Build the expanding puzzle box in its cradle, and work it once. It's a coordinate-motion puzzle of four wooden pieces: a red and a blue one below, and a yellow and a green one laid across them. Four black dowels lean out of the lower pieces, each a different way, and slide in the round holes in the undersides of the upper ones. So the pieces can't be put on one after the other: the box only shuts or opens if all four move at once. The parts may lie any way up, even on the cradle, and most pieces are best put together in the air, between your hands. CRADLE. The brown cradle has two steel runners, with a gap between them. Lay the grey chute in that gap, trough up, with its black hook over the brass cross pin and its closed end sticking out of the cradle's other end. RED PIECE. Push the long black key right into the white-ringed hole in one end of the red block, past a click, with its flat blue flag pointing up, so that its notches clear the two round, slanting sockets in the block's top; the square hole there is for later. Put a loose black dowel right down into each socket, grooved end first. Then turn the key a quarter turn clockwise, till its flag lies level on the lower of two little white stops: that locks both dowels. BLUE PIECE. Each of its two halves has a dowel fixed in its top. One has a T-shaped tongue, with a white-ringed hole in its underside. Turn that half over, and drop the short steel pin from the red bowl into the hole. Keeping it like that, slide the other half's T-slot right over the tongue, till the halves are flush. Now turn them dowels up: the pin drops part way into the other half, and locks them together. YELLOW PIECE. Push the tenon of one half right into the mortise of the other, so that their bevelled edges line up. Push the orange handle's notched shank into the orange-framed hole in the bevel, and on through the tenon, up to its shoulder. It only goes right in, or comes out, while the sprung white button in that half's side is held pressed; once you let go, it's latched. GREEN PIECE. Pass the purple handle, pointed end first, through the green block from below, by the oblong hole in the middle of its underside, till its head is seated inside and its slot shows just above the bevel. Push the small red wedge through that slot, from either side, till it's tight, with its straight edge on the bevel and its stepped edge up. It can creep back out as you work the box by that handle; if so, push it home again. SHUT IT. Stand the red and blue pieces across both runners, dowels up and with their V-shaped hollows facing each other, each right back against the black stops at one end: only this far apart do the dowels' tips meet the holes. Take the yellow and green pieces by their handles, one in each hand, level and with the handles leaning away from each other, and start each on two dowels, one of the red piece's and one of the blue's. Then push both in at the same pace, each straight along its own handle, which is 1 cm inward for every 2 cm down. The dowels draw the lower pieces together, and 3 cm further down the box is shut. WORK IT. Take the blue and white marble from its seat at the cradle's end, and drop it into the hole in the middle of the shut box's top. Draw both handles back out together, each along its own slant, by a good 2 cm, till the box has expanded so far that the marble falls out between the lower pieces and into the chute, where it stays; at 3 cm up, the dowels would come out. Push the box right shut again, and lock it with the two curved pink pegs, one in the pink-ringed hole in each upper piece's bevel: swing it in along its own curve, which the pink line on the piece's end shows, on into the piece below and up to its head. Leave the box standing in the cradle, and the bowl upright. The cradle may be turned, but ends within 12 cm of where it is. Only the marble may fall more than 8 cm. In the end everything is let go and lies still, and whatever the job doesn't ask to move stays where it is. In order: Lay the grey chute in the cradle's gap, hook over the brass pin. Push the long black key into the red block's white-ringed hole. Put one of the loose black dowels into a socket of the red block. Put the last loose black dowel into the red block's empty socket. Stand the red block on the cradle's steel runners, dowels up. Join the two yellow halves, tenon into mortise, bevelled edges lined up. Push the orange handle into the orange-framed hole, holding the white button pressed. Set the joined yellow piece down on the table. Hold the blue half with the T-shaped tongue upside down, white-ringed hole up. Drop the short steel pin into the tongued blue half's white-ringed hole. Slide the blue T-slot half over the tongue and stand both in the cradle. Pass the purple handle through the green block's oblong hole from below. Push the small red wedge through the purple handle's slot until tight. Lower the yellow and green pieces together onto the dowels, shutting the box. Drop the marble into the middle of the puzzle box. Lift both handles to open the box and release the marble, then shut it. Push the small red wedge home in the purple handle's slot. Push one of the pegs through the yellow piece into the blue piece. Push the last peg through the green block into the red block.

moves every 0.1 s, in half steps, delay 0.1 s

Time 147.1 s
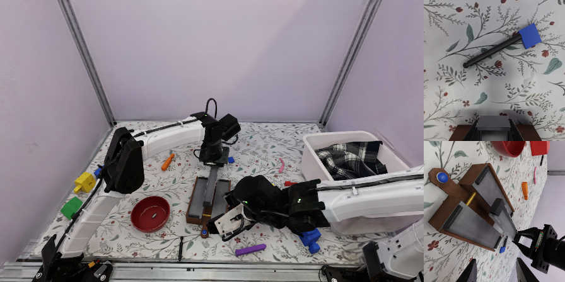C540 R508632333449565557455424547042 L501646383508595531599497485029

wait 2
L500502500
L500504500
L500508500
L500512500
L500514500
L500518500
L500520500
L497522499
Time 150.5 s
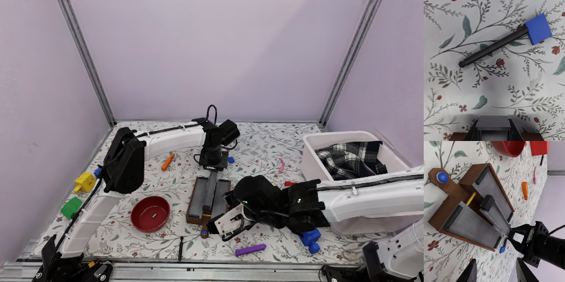C540 R508632333449565557455424547042 L501651382507595531599497485029

hold
L497500504
L497498504
L497496504
L497492504
L499486503
L501480502
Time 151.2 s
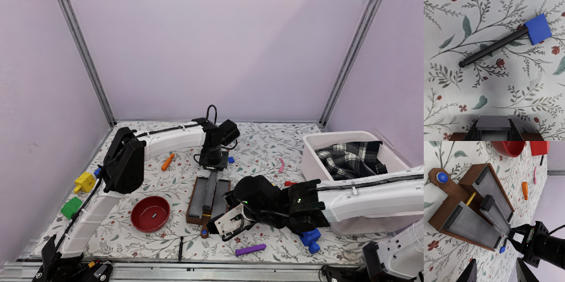C540 R508632333449565557455424547042 L501651382507595531599498485029

L504472500
L503470498
L503472498502500499490
L500478496
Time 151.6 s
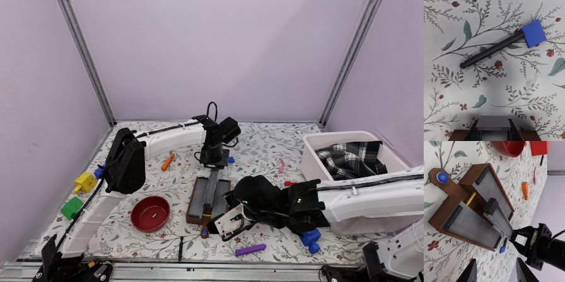C540 R508632333449565557455424547042 L501648383507595531599497485029

L500482496
L501482497
L502482499
L502480499
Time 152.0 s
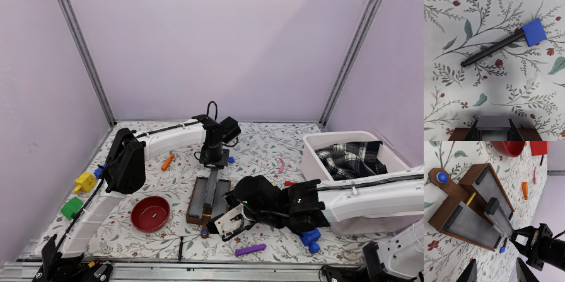C540 R508632333449565557455424547042 L501648382507595531599498485029

L502482499
L503480501
L503480501
L504480500
L504480500
L504480500
L503482501
L503482501
L503482501
L503482501
L503482501
L503482501
L503484501
L502488499
